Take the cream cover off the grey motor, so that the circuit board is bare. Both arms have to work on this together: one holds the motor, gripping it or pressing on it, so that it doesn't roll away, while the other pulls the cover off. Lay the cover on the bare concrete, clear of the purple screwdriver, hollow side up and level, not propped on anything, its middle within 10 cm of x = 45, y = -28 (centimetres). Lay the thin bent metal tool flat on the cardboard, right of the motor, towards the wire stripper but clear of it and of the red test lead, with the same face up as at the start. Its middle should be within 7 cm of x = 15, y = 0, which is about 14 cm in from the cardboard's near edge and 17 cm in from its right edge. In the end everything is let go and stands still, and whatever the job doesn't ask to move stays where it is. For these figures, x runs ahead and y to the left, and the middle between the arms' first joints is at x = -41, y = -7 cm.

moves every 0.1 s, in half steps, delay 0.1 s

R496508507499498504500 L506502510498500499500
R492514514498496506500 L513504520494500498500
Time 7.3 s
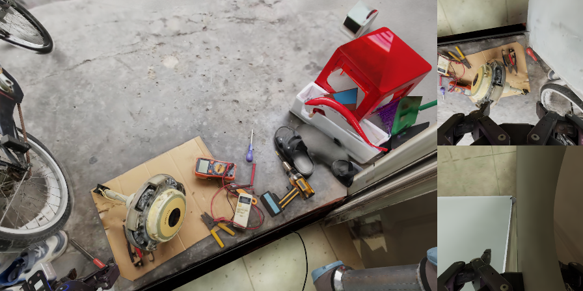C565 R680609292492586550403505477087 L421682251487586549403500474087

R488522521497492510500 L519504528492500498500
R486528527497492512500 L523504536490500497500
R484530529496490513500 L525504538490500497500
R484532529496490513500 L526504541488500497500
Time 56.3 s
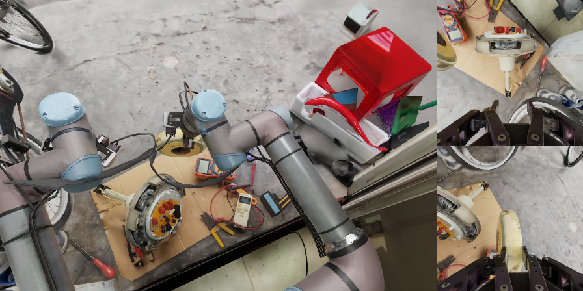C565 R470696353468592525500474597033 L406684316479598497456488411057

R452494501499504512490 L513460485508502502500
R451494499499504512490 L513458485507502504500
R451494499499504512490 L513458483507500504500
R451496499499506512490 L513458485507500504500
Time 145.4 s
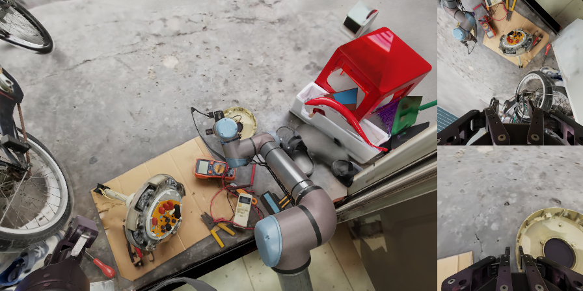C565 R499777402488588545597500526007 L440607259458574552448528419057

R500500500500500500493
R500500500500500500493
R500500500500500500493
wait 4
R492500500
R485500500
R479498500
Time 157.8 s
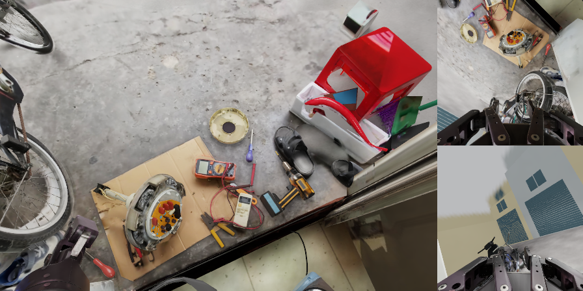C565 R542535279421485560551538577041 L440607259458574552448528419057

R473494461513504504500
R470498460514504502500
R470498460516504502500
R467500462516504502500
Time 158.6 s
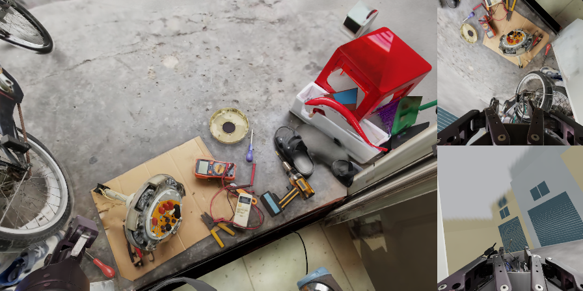C565 R535534271423476560553530579041 L440607259458574552448528419057

R462522481512504495500
R459524482514502496500
R459526484514502496500
R464522488512502495500
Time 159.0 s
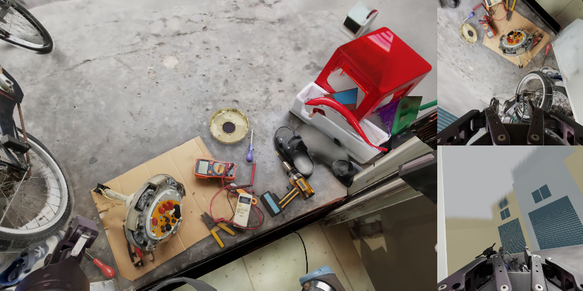C565 R531536269424475560554525580041 L440607259458574552448528419057

R467528493510502493500
R469532500508502492500
R470536502509500490500
R469540506509500490500
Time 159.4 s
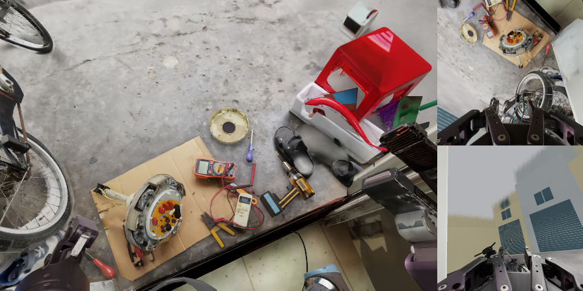C565 R527539268424474559556520581041 L440607259458574552448528419057

R471542506509500490500
R471542508509500490500
R471544508509502490500
R473538507508502492500
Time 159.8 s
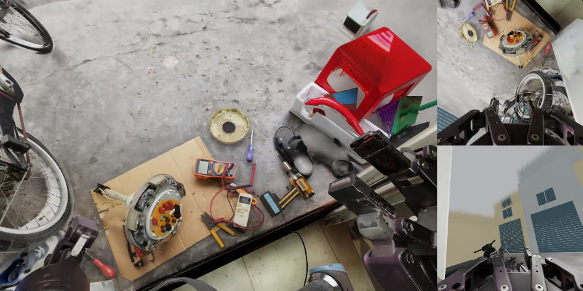C565 R524545269423475558557514581041 L440607259458574552448528419057

R477540508507500490500
R481540509507500490500
R484544512507500490500
R485546515507500490500
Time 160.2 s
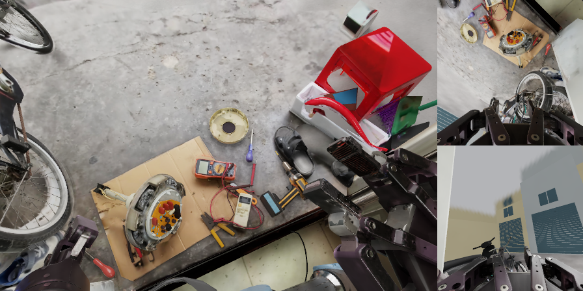C565 R521549270422476558557510581041 L440607259458574552448528419057

R485548515507500490500
R487548517508500488500
R487548517508500488500
R487548517508500488500
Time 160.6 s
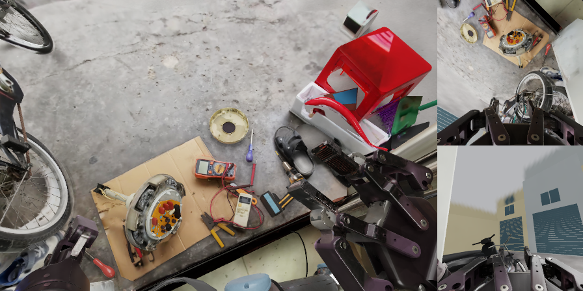C565 R520554271421478557558505582041 L440607259458574552448528419057

R489548516508500488500
R494548515508500488500
R496550515508500488500
R498550516508500488500
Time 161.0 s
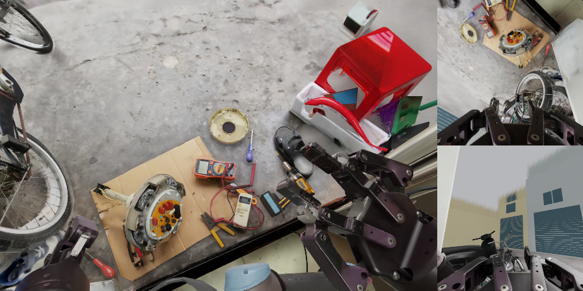C565 R519559273420480556558499582041 L440607259458574552448528419057

R500550516508498488500
R500552516508498488500
R501552517508498488500
R500550515505498489500
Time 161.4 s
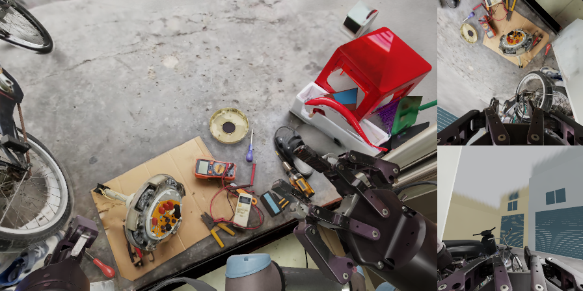C565 R519565275419482555557494582041 L440607259458574552448528419057

R502550515505500489500
R504550514505498489500
R506550514508498488500
R507550512508498488500
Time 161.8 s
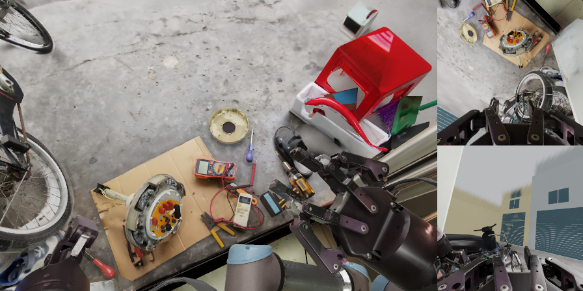C565 R520571277418485554556489582041 L440607259458574552448528419057

R507552512508498488500
R507552512508498488500
R507552512508498488500
R509550513505498489500
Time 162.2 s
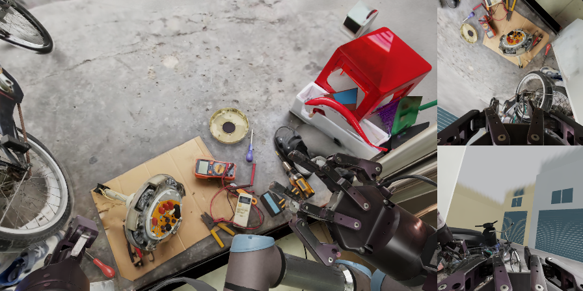C565 R521576278416487553555484582041 L440607259458574552448528419057

R509550511505498489500
R510550509505498489500
R510550509507498490500
R510552509507498490500
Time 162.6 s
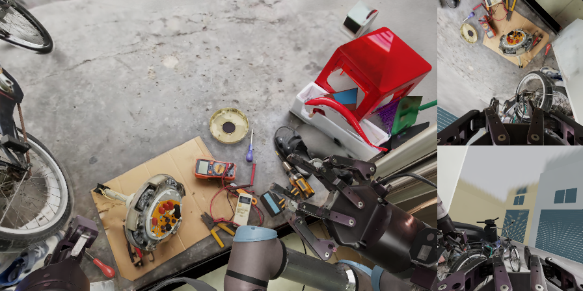C565 R522582280415490552553479582041 L440607259458574552448528419057

R510552509508498488500
R512552508508498488500
R512552508508496488500
R512550508507496490500
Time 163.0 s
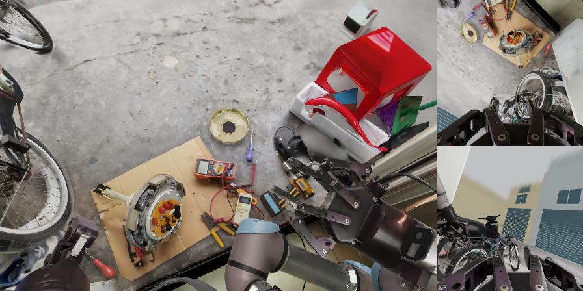C565 R523589281414492551551474582041 L440607259458574552448528419057

R510550507507496490500
R510552507507496490500
R509552507507496490500
R509552507507496490500
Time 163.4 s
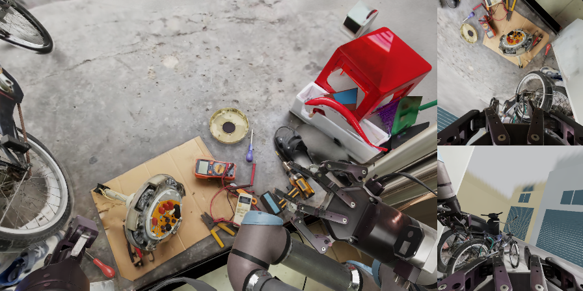C565 R525593281413494550549470582041 L440607259458574552448528419057

R509552505507496490500
R509552505507496490500
R509554505507496490500
R509552505507496490500
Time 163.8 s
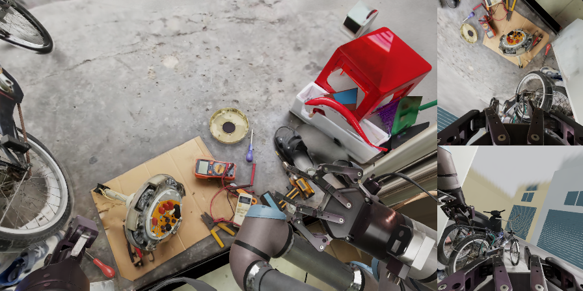C565 R526599282412496548546465582041 L440607259458574552448528419057

R506552508507496490500
R502552509507494490500
R499552510507494490500
R497552510507494490500
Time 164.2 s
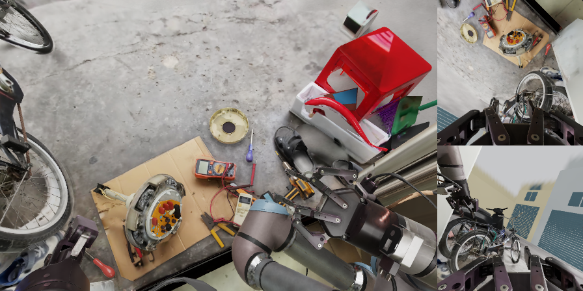C565 R527605283411498546543461581041 L440607259458574552448528419057

R497552512507494490500
R495552511507494491500
R495552511507494491500
R495550511507494491500
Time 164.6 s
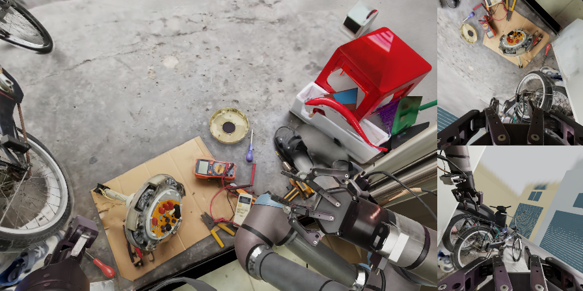C565 R526611284410501544539457581041 L440607259458574552448528419057

R490544512506494493500
R486536513504496495500
R482530514504496495500
R479524515
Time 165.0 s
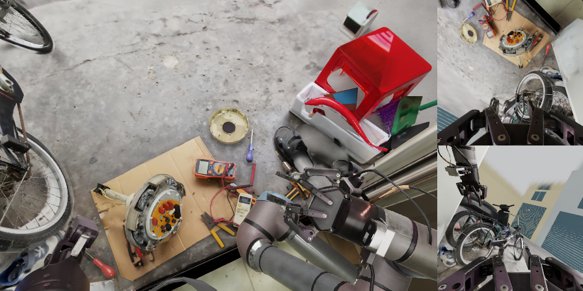C565 R524616285409502542536454581041 L440607259458574552448528419057

R479520515
R480518513
R482516512
R482514512502498499500
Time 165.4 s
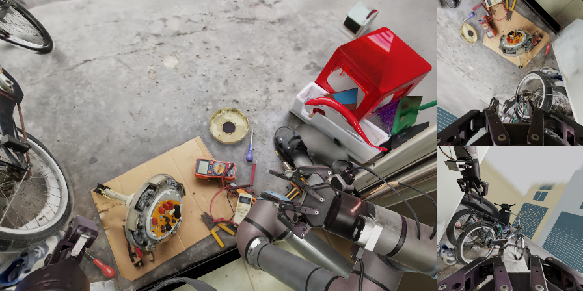C565 R522618287409503541535453581041 L440607259458574552448528419057

R485512510
R485512508
R487512509
R490510507
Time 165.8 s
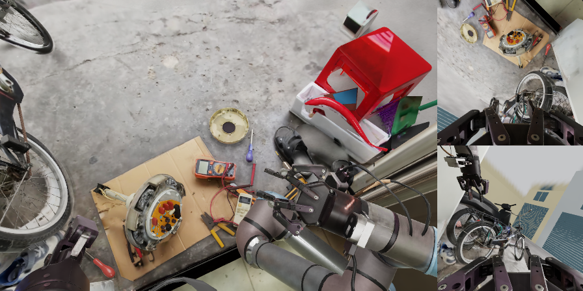C565 R521619288409503541534452581041 L440607259458574552448528419057

R490510507
R492510506
R492508506501498498500
R492508506
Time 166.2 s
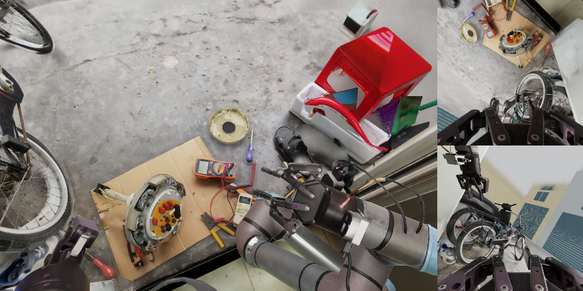C565 R519620289409503540534452581041 L440607259458574552448528419057

R493508504
R492508506
R492508506
R492508506
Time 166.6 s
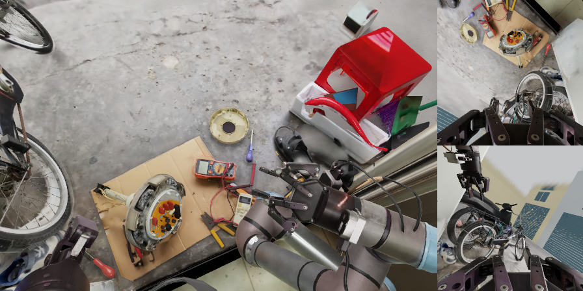C565 R519620289408503540533452581041 L440607259458574552448528419057

R492508506
R492508506
R492508506
R492506506
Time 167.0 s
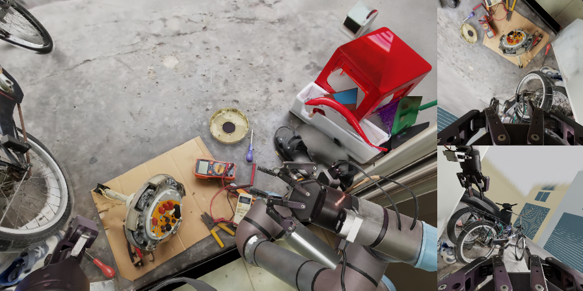C565 R518621289408503540533452581041 L440607259458574552448528419057

R495506505
R495506503
R497504503
R497504503
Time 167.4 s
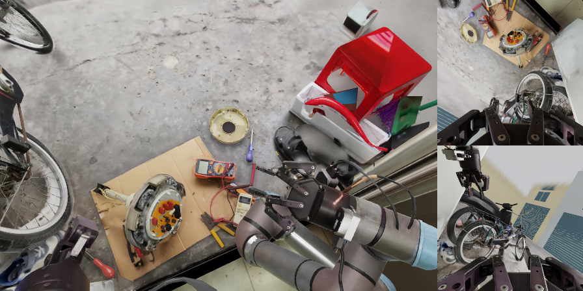C565 R517621290408503540533452581041 L440607259458574552448528419057

R498504501
R498504501
R498504501
R498504501
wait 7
R493494509500498500500
R487490517499496502500
R478486525
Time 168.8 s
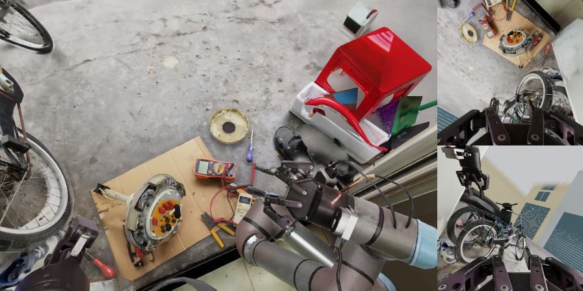C565 R517621290408503539533452581041 L440607259458574552448528419057

R472484532497496503500
R470484533497496503500
R469482535495496505500
R469482537495496505500
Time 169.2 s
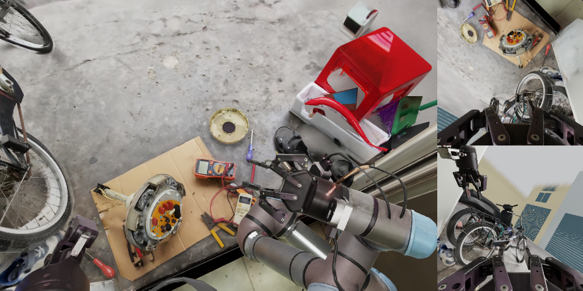C565 R514619294407502538532453582041 L440607259458574552448528419057

R469482537495496505500
R469484537495496503500
R471484537497496503500
R470486539497496503500
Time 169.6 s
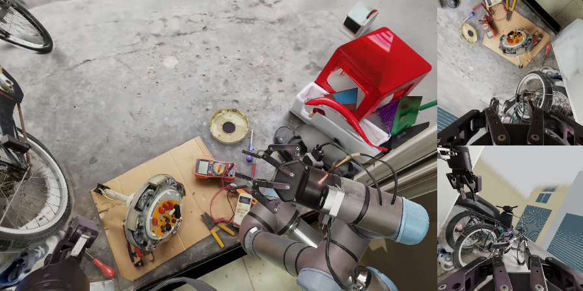C565 R510617298407501536531455583041 L440607259458574552448528419057

R470486539497496503500
R470486539496496505500
R470486539496496505500
R470486539496496505500
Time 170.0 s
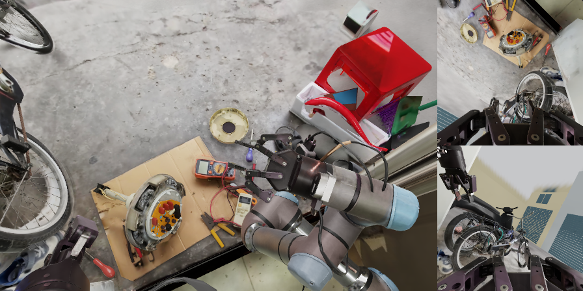C565 R506615302406500534531456584041 L440607259458574552448528419057

R470488539497496503500
R470488539497496503500
R470488541
R470488541497496503500
